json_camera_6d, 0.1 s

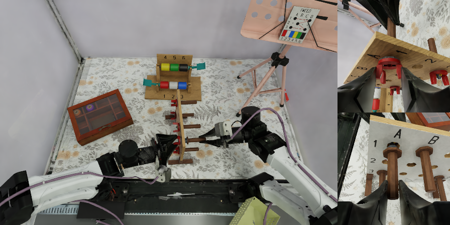R 125 102 757, -97 12 22, -6 -97 25, 15. L 22 111 747, 96 -16 23, 2 86 50, 37. Camera 896, 1 -50 -87
{"right": {"position": [0.125, 0.102, 0.757], "rotation": [-0.244, -0.229, -0.942, -0.060, -0.966, 0.251], "gripper": 0.015}, "left": {"position": [0.022, 0.111, 0.747], "rotation": [0.284, 0.478, -0.831, 0.025, 0.863, 0.504], "gripper": 0.037}}

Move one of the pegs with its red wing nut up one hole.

{"right": {"position": [0.125, 0.101, 0.757], "rotation": [-0.245, -0.232, -0.941, -0.054, -0.966, 0.252], "gripper": 0.000}, "left": {"position": [0.022, 0.112, 0.750], "rotation": [0.290, 0.473, -0.832, 0.022, 0.866, 0.500], "gripper": 0.021}}
